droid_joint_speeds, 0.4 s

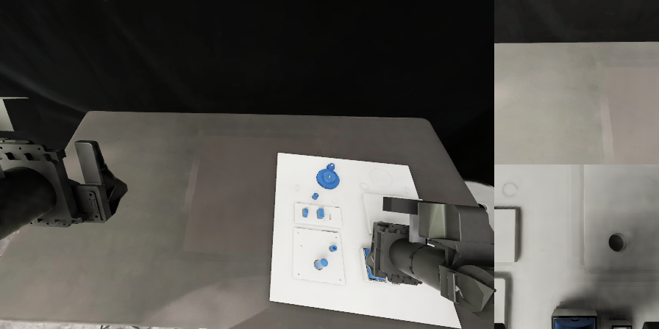R joints -5 80 45 -32 1 2, 266 -272 36, 40 -5 -92, -11 -99 0, 29. L joints -1 72 73 -40 1 0, 344 243 236, 78 -3 -62, -3 -100 1, 74. Camera 212 8 533, 52 1 -85, 1 -100 0

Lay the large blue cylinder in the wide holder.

[0.02, -0.06, 0.02, -0.04, 0.01, 0.01, 0.28, 0.00, 0.00, 0.00, 0.00, 0.00, 0.00, 0.00]
